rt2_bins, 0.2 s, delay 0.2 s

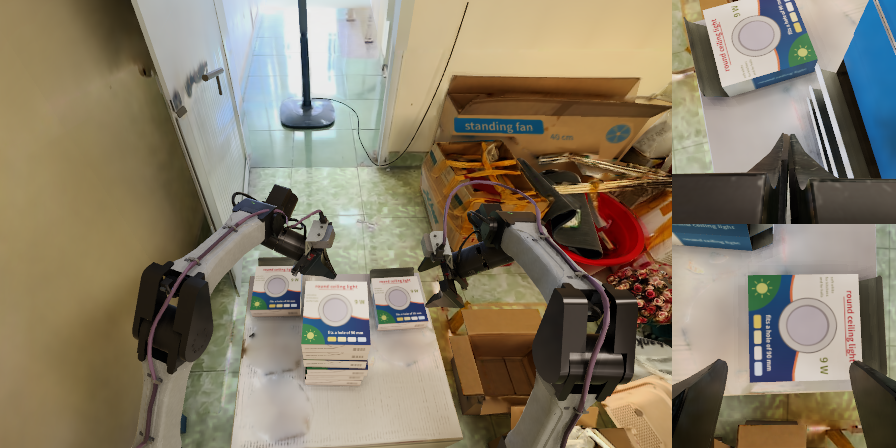R 360 -204 145, 0 80 -60, 100 3 5, 86. L 388 9 153, -22 -88 -42, -97 25 -1, 0. Camera -60 16 835, 66 -2 -75, -1 -100 2

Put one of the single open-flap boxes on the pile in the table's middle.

0 139 116 110 128 130 127 0 131 109 109 123 129 122 255
